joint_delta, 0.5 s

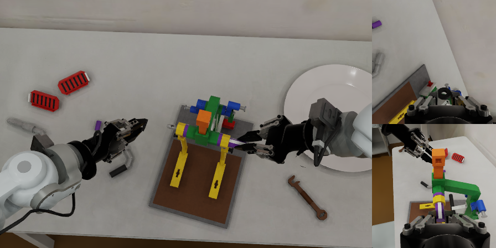R joints 10 25 -54 103 51 -27 -42, 469 -83 238, 14 69 -71, 98 -21 -1, 18. L joints 34 -26 22 -112 -148 -2 -21, 509 129 202, 66 -53 -54, 43 -32 84, 27. Camera 113 -1 1092, 42 3 -91, 8 -100 0

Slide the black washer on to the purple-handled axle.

R500500500500500500500482 L544478445491385520532473
